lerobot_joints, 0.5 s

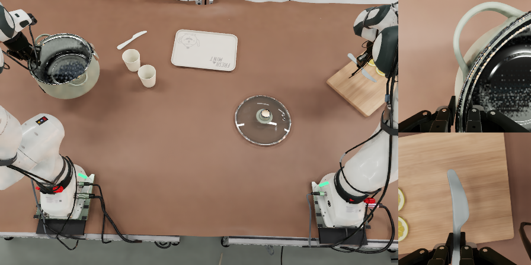R joints 25 21 -41 -126 24 141 115, 538 -680 104, 2 0 -100, -53 85 -1, 13. L joints 52 -4 -31 -139 -9 135 29, 444 687 172, 1 -9 -100, -2 -100 9, 19. Camera -297 24 1180, 41 0 -91, 3 -100 2
{"right_j1.pos": 25.1, "right_j2.pos": 20.9, "right_j3.pos": -41.2, "right_j4.pos": -125.5, "right_j5.pos": 23.8, "right_j6.pos": 140.8, "right_j7.pos": 114.9, "right_grip.pos": 15, "left_j1.pos": 52.0, "left_j2.pos": -3.6, "left_j3.pos": -30.7, "left_j4.pos": -139.4, "left_j5.pos": -8.7, "left_j6.pos": 135.0, "left_j7.pos": 28.9, "left_grip.pos": 21}

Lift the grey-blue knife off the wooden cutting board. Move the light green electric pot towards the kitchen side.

{"right_j1.pos": 29.6, "right_j2.pos": 14.6, "right_j3.pos": -39.1, "right_j4.pos": -124.4, "right_j5.pos": 13.8, "right_j6.pos": 135.4, "right_j7.pos": 102.1, "right_grip.pos": 0, "left_j1.pos": 47.5, "left_j2.pos": -11.2, "left_j3.pos": -33.3, "left_j4.pos": -135.5, "left_j5.pos": -12.9, "left_j6.pos": 124.4, "left_j7.pos": 26.5, "left_grip.pos": 0}
